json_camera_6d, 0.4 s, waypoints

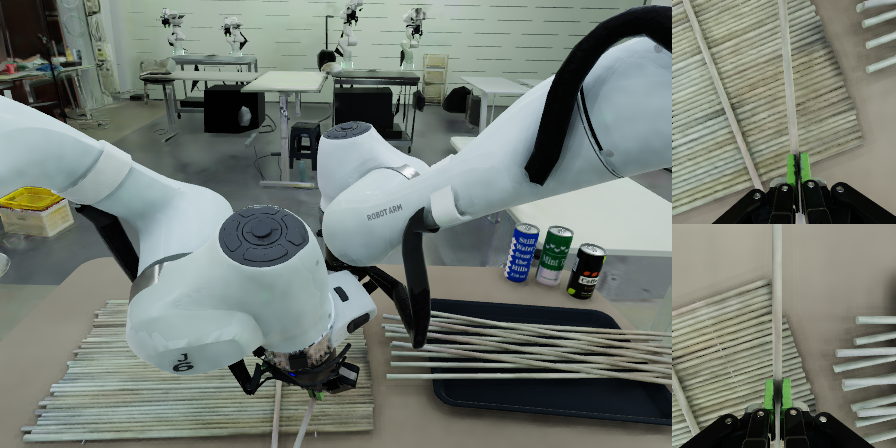R 24 147 779, 2 80 59, 97 13 -22, 6. L -28 236 597, 8 66 75, 96 14 -23, 6. Camera 554, 2 -89 -45
{"right": {"position": [0.024, 0.147, 0.779], "rotation": [0.252, -0.580, 0.774, 0.967, 0.131, -0.217], "gripper": 0.006}, "left": {"position": [-0.028, 0.236, 0.597], "rotation": [0.251, -0.738, 0.626, 0.965, 0.136, -0.225], "gripper": 0.006}}

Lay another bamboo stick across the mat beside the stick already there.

{"right": {"position": [-0.061, 0.159, 0.798], "rotation": [-0.011, -0.595, 0.803, 1.000, 0.011, 0.022], "gripper": 0.000}, "left": {"position": [-0.057, 0.254, 0.609], "rotation": [0.003, -0.761, 0.649, 1.000, 0.014, 0.013], "gripper": 0.000}}
